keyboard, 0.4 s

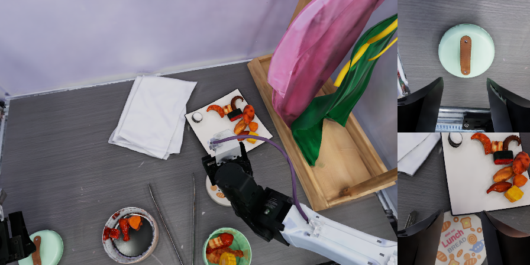R 69 653 234, -24 47 85, 92 -16 35, 52. L -428 667 10, -7 96 28, 96 -1 27, 57. Camera 769, 0 90 43, 100 0 0

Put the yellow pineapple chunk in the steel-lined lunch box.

R> d85 f43 w45 i4 e1 l2
